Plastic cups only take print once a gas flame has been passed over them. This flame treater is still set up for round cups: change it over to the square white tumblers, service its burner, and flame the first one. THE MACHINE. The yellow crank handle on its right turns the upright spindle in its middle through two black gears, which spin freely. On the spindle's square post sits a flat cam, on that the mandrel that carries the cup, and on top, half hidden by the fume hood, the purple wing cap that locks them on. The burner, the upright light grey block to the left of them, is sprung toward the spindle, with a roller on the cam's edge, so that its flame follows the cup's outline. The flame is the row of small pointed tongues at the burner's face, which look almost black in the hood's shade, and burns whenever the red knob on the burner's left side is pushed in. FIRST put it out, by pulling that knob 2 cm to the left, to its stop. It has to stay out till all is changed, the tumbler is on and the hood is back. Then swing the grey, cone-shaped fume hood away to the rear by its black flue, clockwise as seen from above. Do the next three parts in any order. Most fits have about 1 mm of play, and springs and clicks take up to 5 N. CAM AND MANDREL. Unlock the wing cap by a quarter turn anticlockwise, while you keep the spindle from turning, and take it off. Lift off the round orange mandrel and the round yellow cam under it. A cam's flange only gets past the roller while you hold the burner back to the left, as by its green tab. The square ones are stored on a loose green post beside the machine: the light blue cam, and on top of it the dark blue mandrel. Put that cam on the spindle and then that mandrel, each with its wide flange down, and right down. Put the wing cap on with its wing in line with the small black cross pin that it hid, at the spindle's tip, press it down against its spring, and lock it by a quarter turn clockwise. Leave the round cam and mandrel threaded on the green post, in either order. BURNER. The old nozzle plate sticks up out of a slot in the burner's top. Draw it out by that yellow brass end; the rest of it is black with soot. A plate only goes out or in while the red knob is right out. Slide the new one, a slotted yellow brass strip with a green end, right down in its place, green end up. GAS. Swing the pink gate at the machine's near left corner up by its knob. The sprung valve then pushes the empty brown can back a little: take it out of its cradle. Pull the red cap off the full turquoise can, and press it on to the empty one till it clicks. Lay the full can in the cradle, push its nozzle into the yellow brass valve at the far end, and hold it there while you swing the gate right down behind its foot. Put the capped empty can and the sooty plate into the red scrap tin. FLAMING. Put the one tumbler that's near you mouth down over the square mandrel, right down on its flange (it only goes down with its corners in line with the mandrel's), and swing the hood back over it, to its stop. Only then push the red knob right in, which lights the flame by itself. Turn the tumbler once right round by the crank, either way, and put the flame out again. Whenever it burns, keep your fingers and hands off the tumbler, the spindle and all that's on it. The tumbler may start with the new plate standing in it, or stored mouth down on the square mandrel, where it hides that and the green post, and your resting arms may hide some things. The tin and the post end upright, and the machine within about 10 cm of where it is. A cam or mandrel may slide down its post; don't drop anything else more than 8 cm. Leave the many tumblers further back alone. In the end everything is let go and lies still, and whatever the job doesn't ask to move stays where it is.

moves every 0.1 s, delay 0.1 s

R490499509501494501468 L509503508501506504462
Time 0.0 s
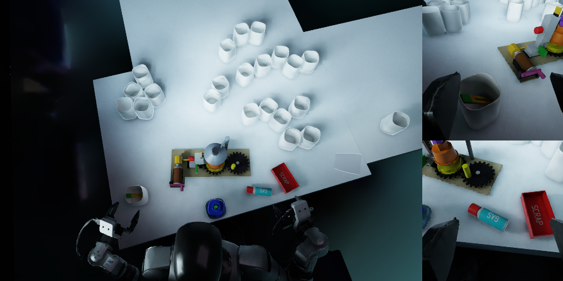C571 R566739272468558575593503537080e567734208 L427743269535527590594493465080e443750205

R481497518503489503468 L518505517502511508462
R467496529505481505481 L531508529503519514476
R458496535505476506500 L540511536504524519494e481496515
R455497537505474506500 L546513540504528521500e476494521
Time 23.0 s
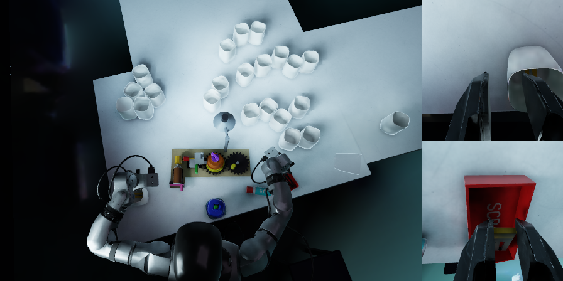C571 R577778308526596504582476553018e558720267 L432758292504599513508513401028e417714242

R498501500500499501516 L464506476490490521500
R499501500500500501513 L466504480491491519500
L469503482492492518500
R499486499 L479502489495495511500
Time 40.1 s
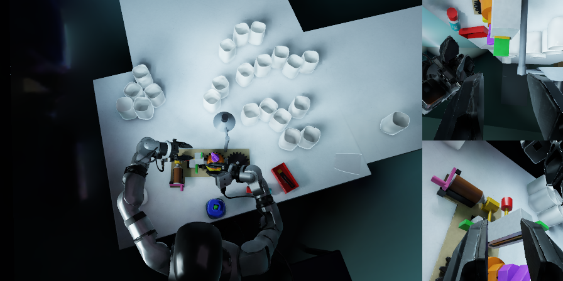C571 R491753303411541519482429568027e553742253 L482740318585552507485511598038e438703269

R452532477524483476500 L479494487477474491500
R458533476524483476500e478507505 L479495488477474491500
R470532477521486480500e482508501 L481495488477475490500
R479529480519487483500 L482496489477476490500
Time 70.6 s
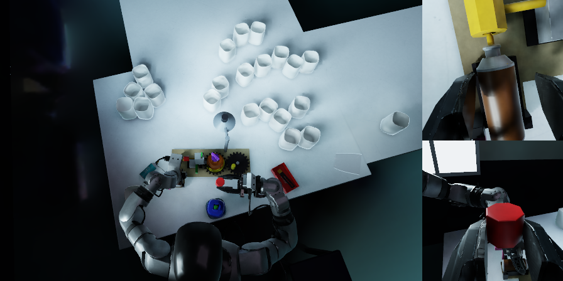C571 R506717285401492508508500600028e566739241 L467780308508592537599497485052e434732261

L495504501498486504500
L495502501499491503460
L497501500499496501460
L500500499500500500462
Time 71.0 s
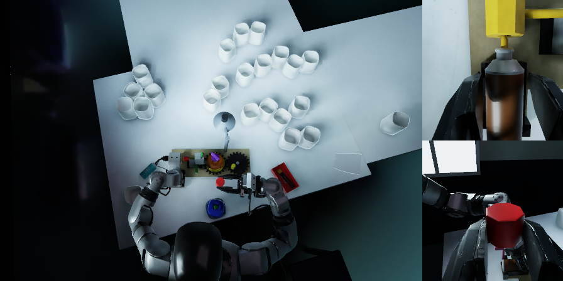C571 R506717285401492508508500600028e566739241 L465781309500593536600500500034e438738260

L501501498500500501468
L501501498500501501468
L501501499500501500468
L502496497500502495490
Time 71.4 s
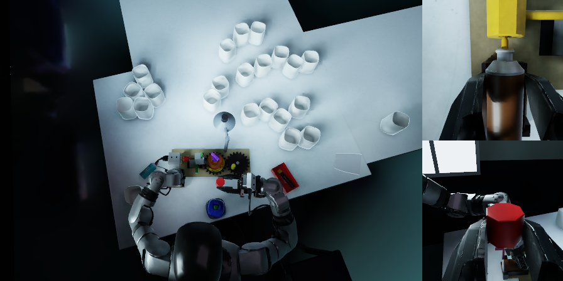C571 R506717285401492508508500600028e566739241 L465781309500593536600500500034e438738260

L501491495500502490490
L503487497501504484490
L504485501504506480490
L505485504505509479490
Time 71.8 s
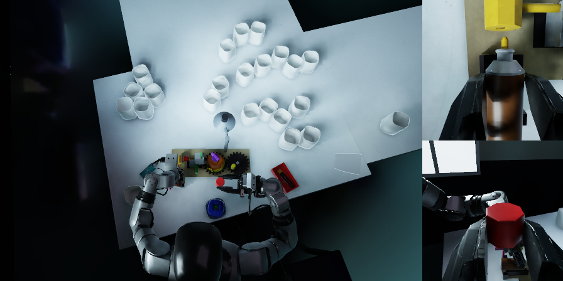C571 R506717285401492508508500600028e566739241 L466778307517592536599483497034e438740257

L505486505505511480490e492497496
L507487505503514484490e494491504
L505489504501517487490
L504489503501520491490
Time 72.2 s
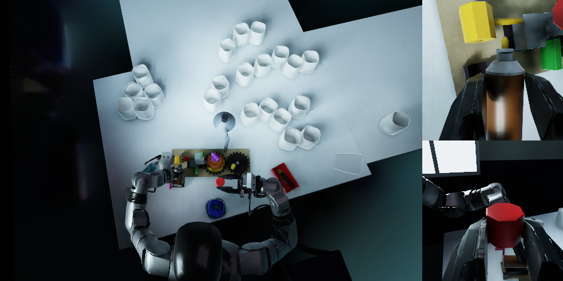C571 R506717285401492508508500600028e566739241 L468774309540584537592464482034e435738257

L504491502500521493490
L500492500503521498490
L497491500506520502490
L496488500510520503490
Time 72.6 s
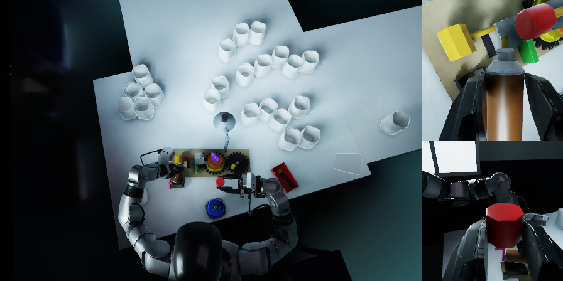C571 R506717285401492508508500600028e566739241 L469769310554580526581459457034e431729260

L498485501511521503490
L499490502508514502490
L500496502504506502490
L500498502
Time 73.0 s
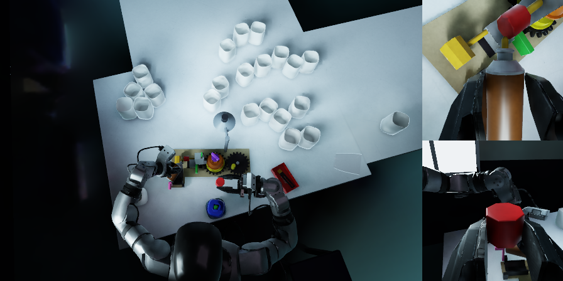C571 R506717285401492508508500600028e566739241 L468766310557579523573465441034e429724261

L500497503
L500497503
L500497503
L500498502
L500498501
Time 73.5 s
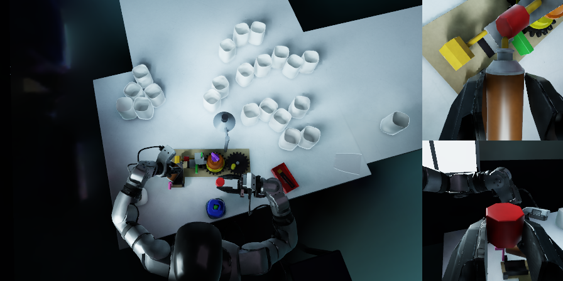C571 R506717285401492508508500600028e565739242 L468766310557579524573466440034e429724261

hold
R491505504500497503490 L499492495501500499490
R483509509500495506490 L498485489
R471516514500492510490 L501481484503503495490
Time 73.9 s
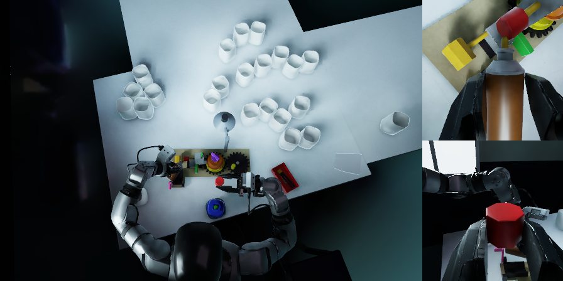C571 R503717287401488506506500600028e562741244 L468764309556579525573467440034e428724259

R466521516500491511490 L507481483506506491490
R467521515500492510490 L511484484509508489490
R471520512500493508490 L515485487510509487490
R482514506500495504490 L515485491511509486490
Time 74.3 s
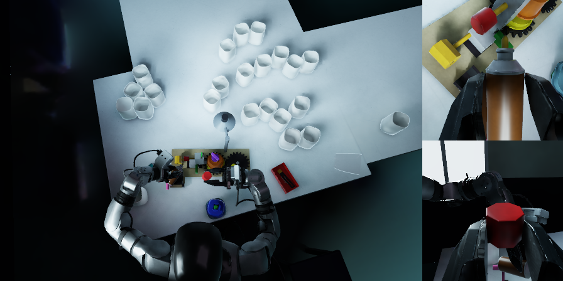C571 R494722292403475499498501600028e553745249 L469759304564572527566466433034e424724254

R491507501501497501490 L514484494512509485490
R496502498 L513485494513509486490
R496500497 L512485495514508487490
R496499497 L514483493515509485490
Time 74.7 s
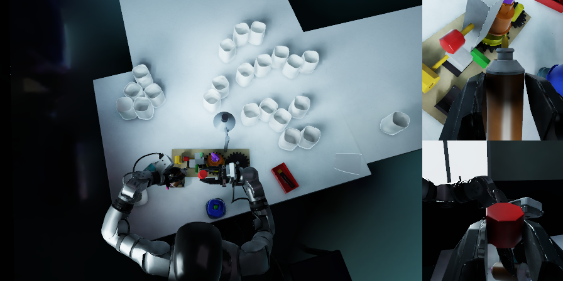C571 R491725293404473497496501600028e549746251 L474755302578556528553466422034e422726249

R497499497 L515481491517511482490
R497499497 L519478489520513479490
R498499498 L521476487522515476490
L521475486523515475490
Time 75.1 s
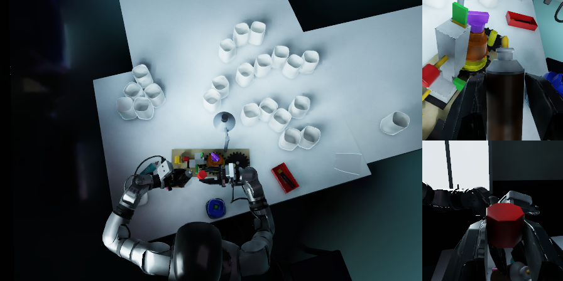C571 R490725293404473495495501600028e549746251 L481750298591532525534473410034e422731244

L519477486523515475490
L516480486521513478490
L513484487519512481490
L507493491511507489490e514516500
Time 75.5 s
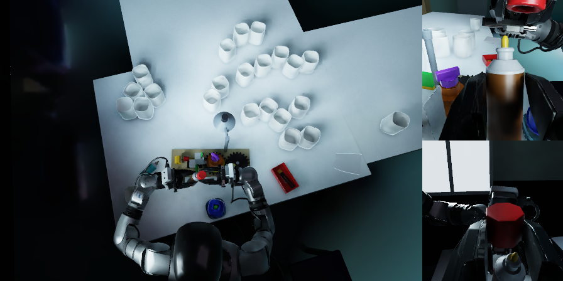C571 R490725293404473495495500600028e549746251 L489740294599496510510495401034e428741244

L503499495504503495490e508509499
L499500498
L499502498
L500502498
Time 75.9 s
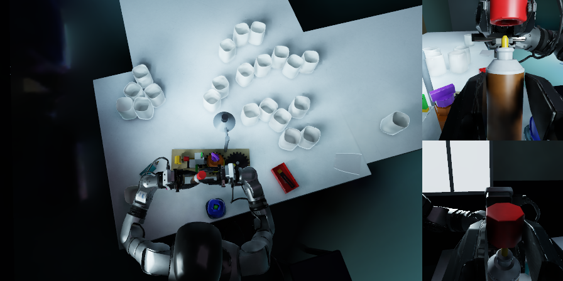C571 R490725293404473495495500600028e549746251 L490739293599491507507500400034e431743244

L500502498
L500501498
hold
hold
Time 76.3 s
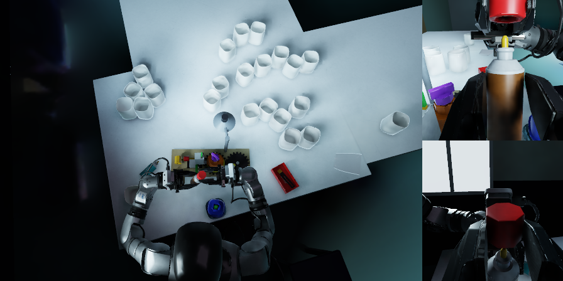C571 R490725293404473495495500600028e549746251 L490740293599491508507499400034e431744244

hold
hold
hold
hold
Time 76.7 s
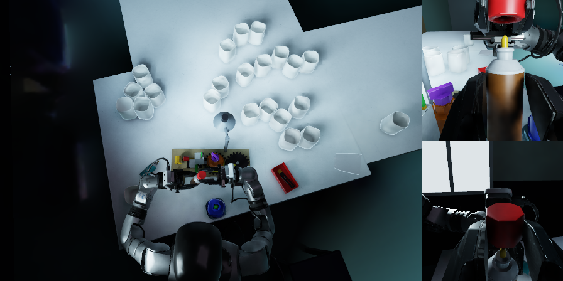C571 R490725293404473495495500600028e549746251 L490740292599491507507499400034e431744243

hold
R500502500
R499504500
R499506500
R499507501
R500507501
R500508501
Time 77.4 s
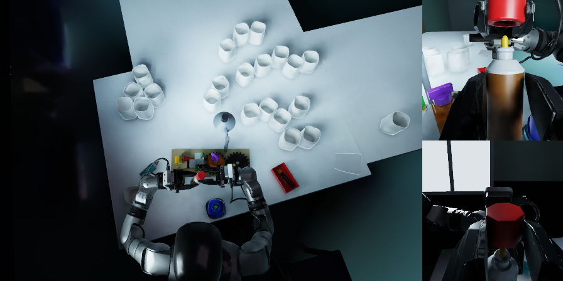C571 R489726292404473494494499600028e548746251 L490740292599491507507499400034e430744243

R500508501
R500509500
R500509500
R499509500
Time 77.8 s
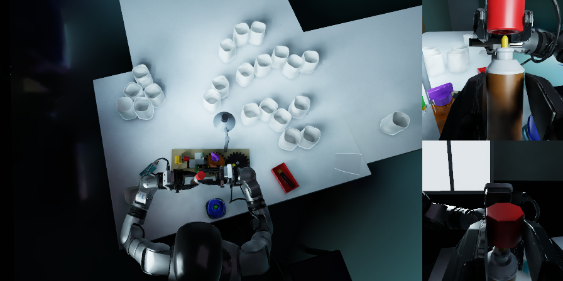C571 R489728293404473494494499600028e547747251 L490740292599491507507498400034e430744243

R499509501
R500509501
R500509501498500499490
R500507500
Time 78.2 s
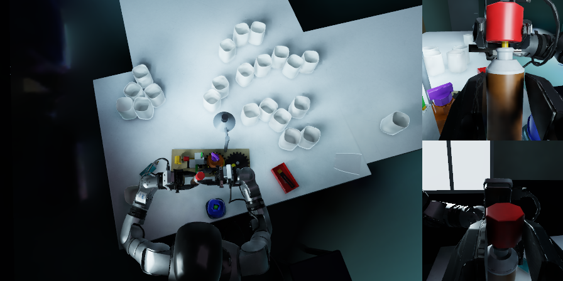C571 R489730293404473494494499600028e547747250 L490740292599491507507498400034e430744243

R499507500
R499508500
R499509500
R499510500e504499498
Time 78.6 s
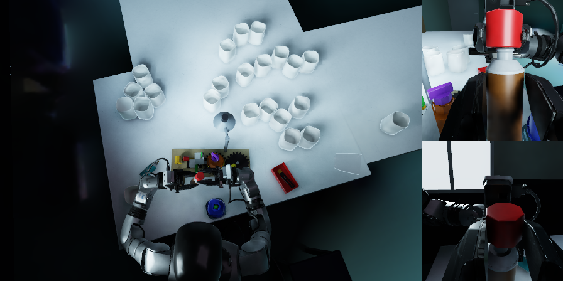C571 R488731293404473494494498600028e546747250 L490740292599491507507498400034e430744243

R499511500e504499498
R498511499497500499490
R498511500496500499490 L500497501
R498512500496500499490 L500497501
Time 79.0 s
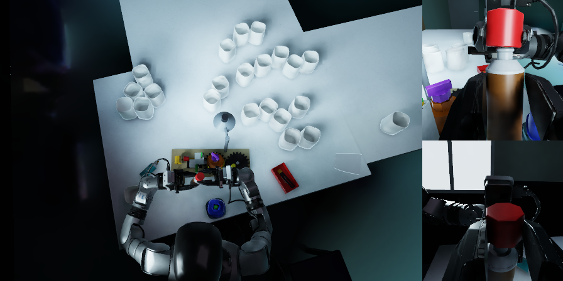C571 R488731293404472494494497600028e547747251 L490741292599492507507497400034e430744243

R498514500496500498490 L500497501
R498515499496500498490 L501497500
R497516499496500497490 L501496500
R497517499496500497490 L501496500
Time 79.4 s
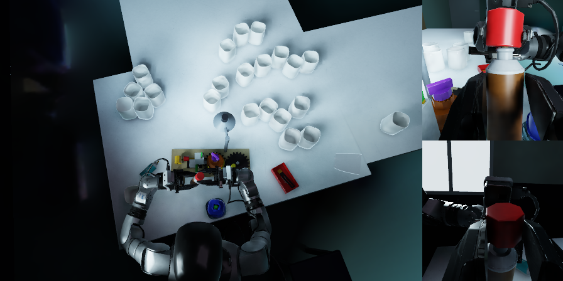C571 R488732293405470494496496600028e546747251 L490741292599492508508497400034e430744243

R497519499495499496490 L501497500
R496520499495499496490 L501497499
R496521498495499496490 L501496499
R496522498494499495490e503500499 L502494499
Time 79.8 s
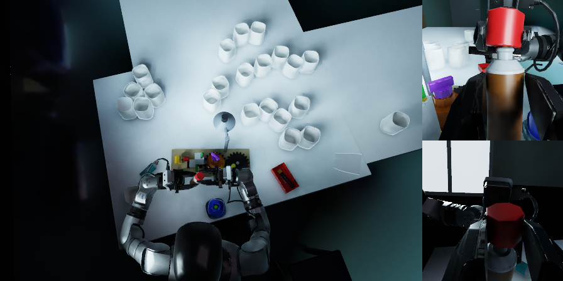C571 R488732293405468494496494600028e545747251 L489742293599493509508496400034e430743243

R495522498494499495490e504499499 L502493499502501498490
R495523497493498495490 L502493498503501498490
R495524497493499495490 L502492498503501497490
R500500500500500500490 L503491498503502497490
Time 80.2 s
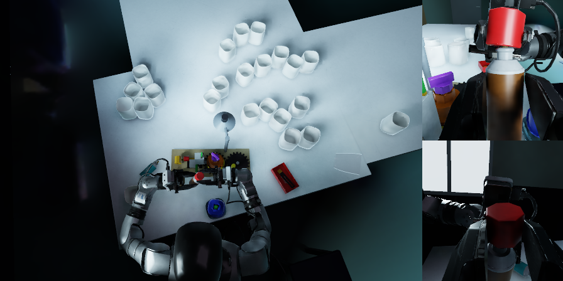C571 R488733293405468495497493600028e546747251 L489743293599495509509495401034e430743243

R500500500 L504489498503502497490
R500503500 L504490498503502497490
R499507500497500498490 L503493498502502497490
R498509500496500498490 L502495498502501498490
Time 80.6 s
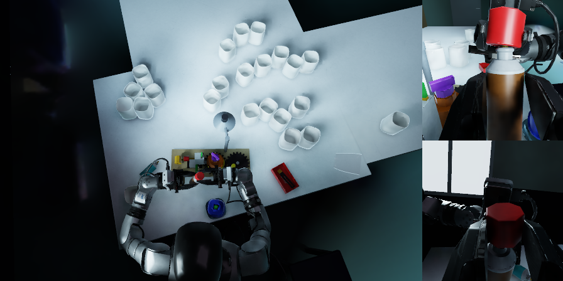C571 R488732293406467494497490599028e546747252 L489742293599494509509497400034e430743243

R498509500496500498490 L502495498502501498490
R498509500496500497490 L502495497
R498510500496500497490 L502496497
R498510500496500497490 L502496497
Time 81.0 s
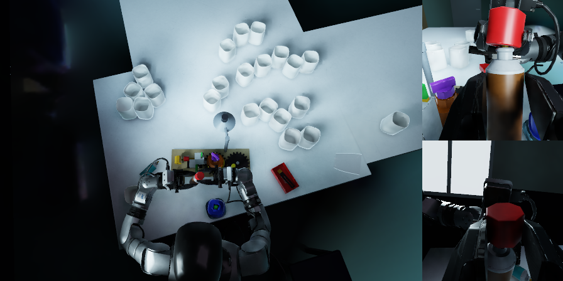C571 R488732293406466494497490599028e546747252 L489741293599493509509497400034e430743243

R499510500495500497490 L502496497
R499510500495499497490 L502496497
R501503499493499495490 L502497497
R503497499490499494490 L502497498
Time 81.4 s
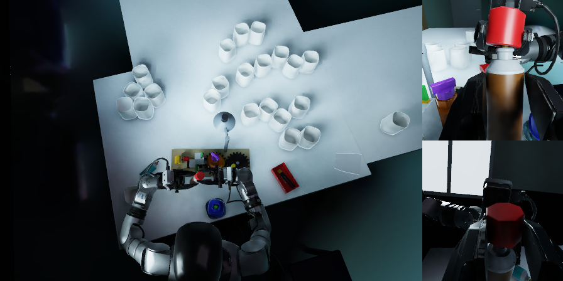C571 R488731293406467494496491600028e547746252 L489741293599493509509498400034e430743243

R504491498489498493490 L502498498
R505487499488499494490
R505492500491500496490 L499504500
R503494499496500499490 L498506502497499502490
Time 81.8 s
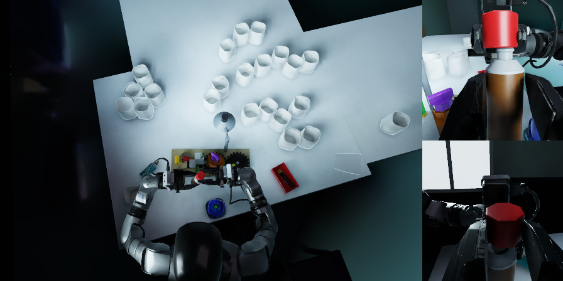C571 R489728292403476495494503600028e551745252 L490738292599489506506501400034e431744244

R502497501 L498507502497499502490
R503499502 L499506502497499502490
R503499503 L499504501
R503499502 L499503500
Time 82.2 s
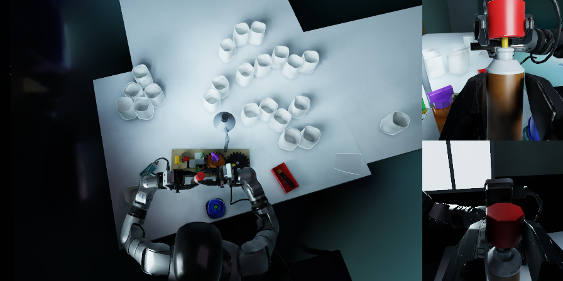C571 R489728292403476494493503600028e552744252 L490739292599491507507499400034e430744244

R502500502
hold
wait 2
R500504500
R500508500
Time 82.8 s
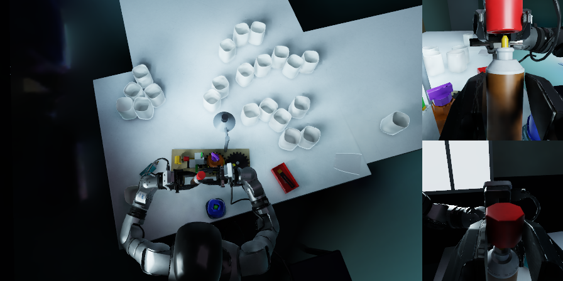C571 R490728293403476495494504600028e552744251 L490740292599491507507499400034e430743243

R499512499
R498513498
R497514497
R496513497
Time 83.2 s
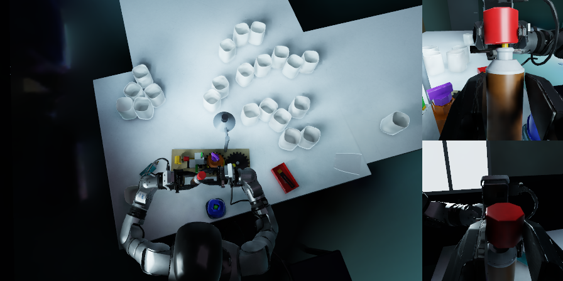C571 R490731293403475497496504600028e551745251 L490740292599491507507499400034e430743243

R495514498
R495516497
R494517497 L501498500
R495515497498499498490 L501496500
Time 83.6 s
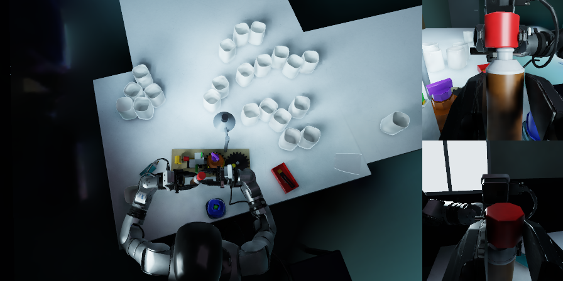C571 R490732293404472497496501600028e550746250 L490741292599493508508497400034e430743243

R495517497497499497490 L502495500
R494519496496499496490 L502495500
R494520496496498496490 L502495499
R493522496496498495490 L501495499
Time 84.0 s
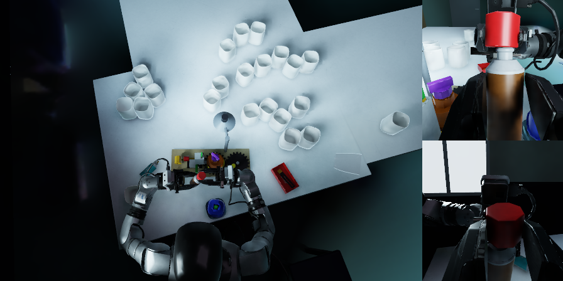C571 R490733294405470498498500600028e549747250 L490742292599493508508496400034e430743243

R493523496496498495490 L501494499503501498490
R492523495496498494490 L502493499503501497490
R492523495495497494490 L502492499503501497490
R492523494495497494490 L503491499503502497490
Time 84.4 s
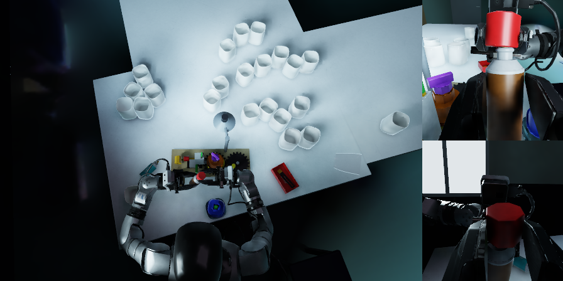C571 R489734294405469498498498600028e547747250 L489743293599495509509495401034e430743243

R492524494495497494490 L503490499504502497490
R491524494495497493490 L503489499504502497490
R491525493494497493490 L503488498504502496490
R491526493494496493490 L503487498504502496490
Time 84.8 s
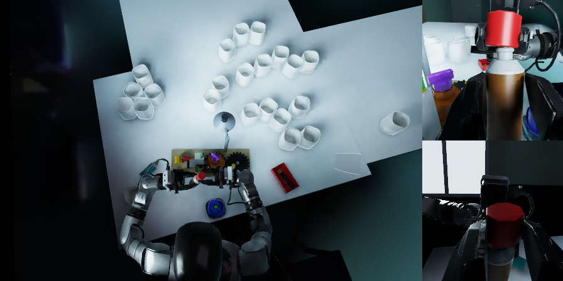C571 R489735294405468498499498600028e547747250 L489744293599496510509494401034e430743243

R500500500500500500490 L503487498505502496490
L504486498505502496490
R499502499 L504486498505502496490
R498507499 L503489498504502497490
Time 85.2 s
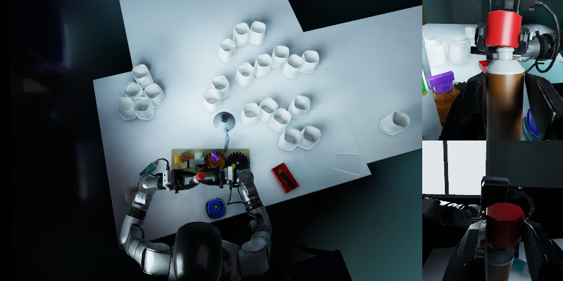C571 R490733294406466497499496600028e546747250 L489742293599494509509496400034e430743243

R496511499497499497490 L502493498502502497490
R496511499497499497490 L501494498502502498490
R496512499496499496490 L501495498
R496513499496499496490 L501495498
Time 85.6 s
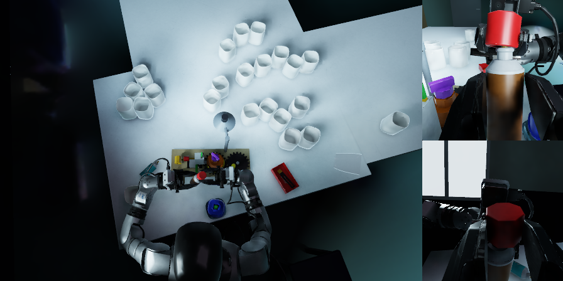C571 R490732294407465497499494600028e546747250 L490742293599493509509496400034e430743243

R495513499496499496490 L501495498
R496507498495498494490 L501495498
R497501497494497493490 L500496498
R498496496493497492490 L500496498
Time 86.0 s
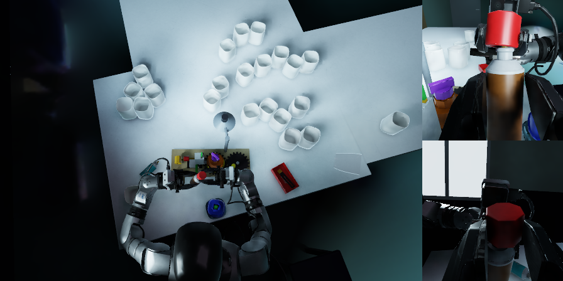C571 R490731294406467496497495600028e548747250 L490741293599492508508498400034e430743244

R498494496493497493490
R499492496494498493490 L499503500
R499490496495498494490 L499506501
R499493497497498496490 L499507502498498502490
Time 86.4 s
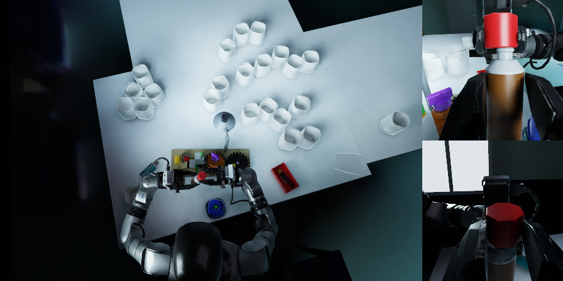C571 R490729293404474496495502600028e551745251 L490738292599490505506501400034e430743244

R498495498 L498508503497498502490
R498497499 L498508502497498502490
R499498500 L499507502498498502490
R499498500 L499505501
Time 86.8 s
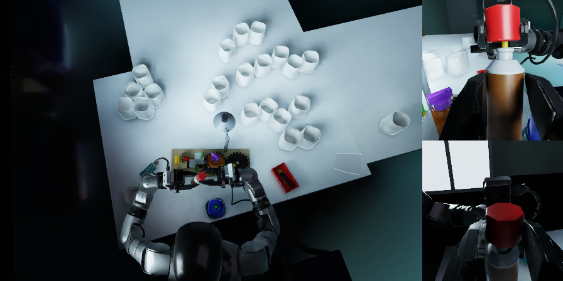C571 R490728292403476496494505600028e553744251 L490739292599490506506500400034e431744244

R499498500 L500503501
hold
hold
hold
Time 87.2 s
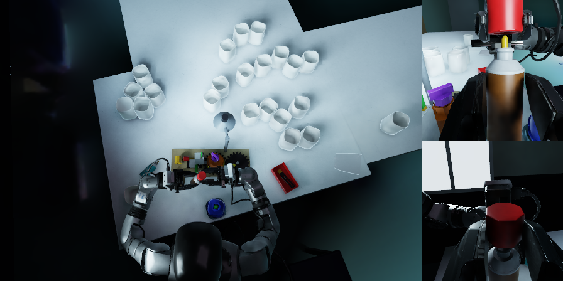C571 R490728292403476495494504600028e553744251 L490740292599491507507499400034e430744243

hold
R499504499
R498508499
R497511500
R496514499
R497515499
R497515499
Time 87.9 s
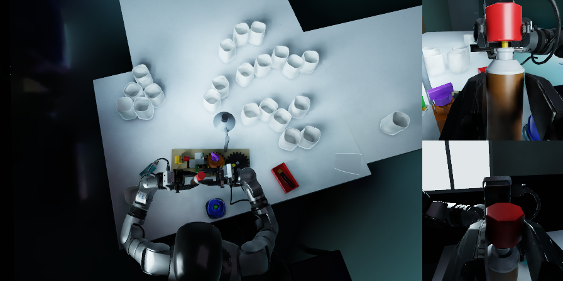C571 R489730293403475495494503600028e551745251 L490740292599491507507499400034e430744243

R497515499
R496515498
R496516498
R496517498 L500498500
